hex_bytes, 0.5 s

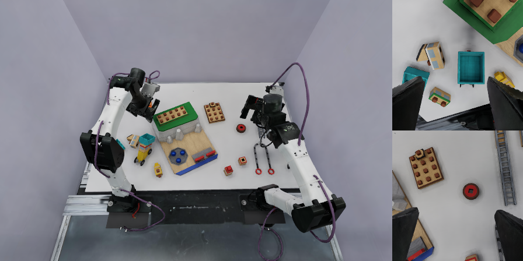R 260 679 497, 1 50 86, 97 19 -13, 90. L -236 753 524, 10 96 27, 91 2 -42, 77. Camera 950, 1 86 51, 100 -1 0

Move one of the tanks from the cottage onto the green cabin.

8008008008008008000185A35B17958EE7393DA284
